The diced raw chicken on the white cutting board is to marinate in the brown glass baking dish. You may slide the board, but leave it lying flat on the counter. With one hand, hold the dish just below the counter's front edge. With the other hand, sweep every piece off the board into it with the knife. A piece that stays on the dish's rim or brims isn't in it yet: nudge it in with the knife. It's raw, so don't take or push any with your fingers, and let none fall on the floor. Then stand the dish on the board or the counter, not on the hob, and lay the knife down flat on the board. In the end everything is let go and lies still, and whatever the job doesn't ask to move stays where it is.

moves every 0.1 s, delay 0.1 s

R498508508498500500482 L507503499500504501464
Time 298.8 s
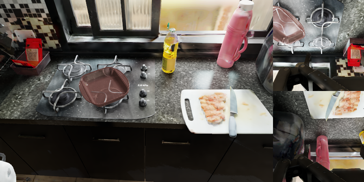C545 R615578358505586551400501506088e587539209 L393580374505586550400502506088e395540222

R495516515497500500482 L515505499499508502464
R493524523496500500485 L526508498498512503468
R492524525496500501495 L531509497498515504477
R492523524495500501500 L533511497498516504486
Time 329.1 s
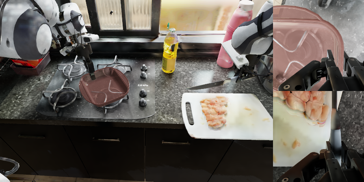C545 R607649412500600509484491598019e597520307 L438661434520590461458543580015e419550351

R534509508494511494490 L500500500500500500490
R524516507496508496490 L500492499500500500491
R515519504498505497490 L500487499500500500491
R509518502499504498490 L500484499500500499491
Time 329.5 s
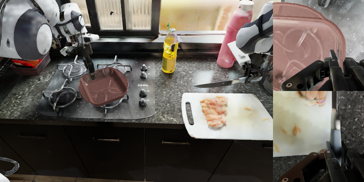C545 R619654414508600501497499600019e598524315 L438661435519590462458543580009e419550351

R505514502 L500482498
R502512501 L500485498
R500512500 L501485499
R500510500 L501487498
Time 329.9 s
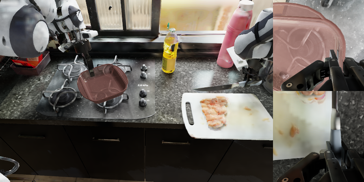C545 R621660415509600500500500600019e598527318 L438656435520590462459543580009e419548350

R499507501 L501489499
R499503501 L500490499
L500488499
L500487499
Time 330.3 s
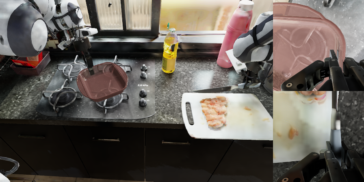C545 R621662415509600501500499600019e598528320 L438653435520590462459543580009e418547349

L501489499
L501493499
L501496499
L501496499
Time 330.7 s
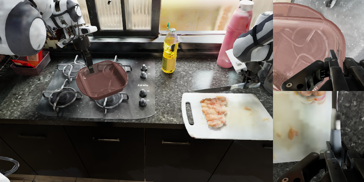C545 R621662415509600501500499600019e598528320 L438651435520590462459543580009e418546349

L501496499
L501496499
L500496499
L500498499
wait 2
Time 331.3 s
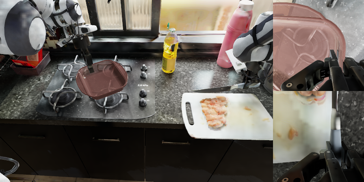C545 R621662415509600501500499600019e598528320 L438650434520590462459543580009e418545348

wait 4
L509500492500496501491
L517500484500492501491
L526501476500490500491
L526501475500490500491
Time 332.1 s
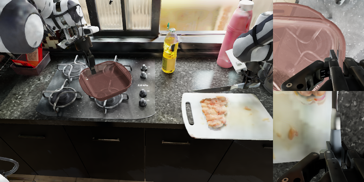C545 R621662415509600501500499600019e598528320 L443650430522590463452543577009e419542345

L524502476500489500491
L524501476501489500491
L525501476501489499491
L525501476501489500491
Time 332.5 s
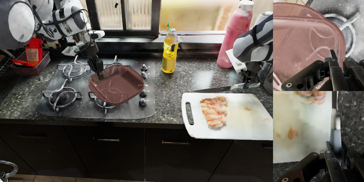C545 R621662415509600501500499600019e598528320 L453650420527590466441543568009e421534337

L525502477500489500491
L525501477500489500491
L525501477501489500491
L525500477501489500491
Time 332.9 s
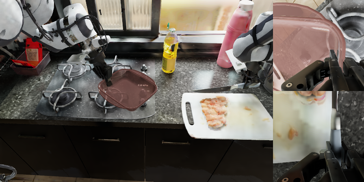C545 R621662415509600501500499600019e598528320 L465651409532590472430543557009e422527328

L526501476501489500491
L525501477501488499491
L524501479501488500491
L524500477501489500491
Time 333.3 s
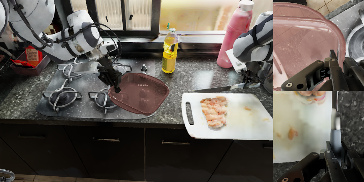C545 R621662415509600501500499600019e598528320 L474651400535591477422542546009e422523322

L525500478501489500491
L525500478501489499491
L525500478501489500491
L525500479501489500491
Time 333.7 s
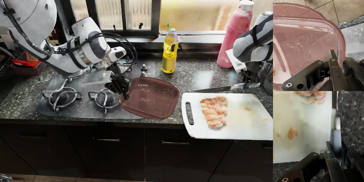C545 R621662415509600501500499600019e598528320 L484652390538591482416542534009e423520315

L525500479501488500491
L525500479501488499491
L524500479501490500491
L525500478501491500491
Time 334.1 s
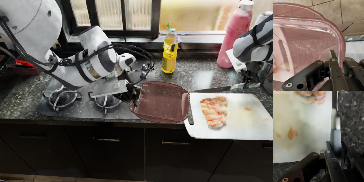C545 R621662415509600501500499600019e598528320 L494652380540591489411542520009e424518309

L523501478501491500491
L523501479501491499491
L522501477501493500491
L523501477501494500491
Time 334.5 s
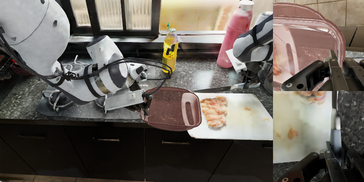C545 R621662415509600501500499600019e598528320 L504653369541591493409541509009e426517305

L522501477502495500491
L521502477502496499491
L520503477501497500491
L521504477
